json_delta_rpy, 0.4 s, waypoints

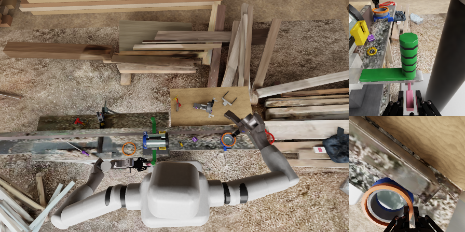R 332 -408 71, -7 10 -99, 58 -80 -12, 8. L 158 166 93, 0 -92 -40, -100 0 0, 21. Camera 55 -8 1349, 32 0 -95, -3 -100 -1

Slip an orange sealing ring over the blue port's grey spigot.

{"right": {"position": {"x": 0.4, "y": 0.6, "z": -3.4}, "grip": 0.00}, "left": {"position": {"x": 0.0, "y": 0.2, "z": -0.2}, "grip": 0.29}}
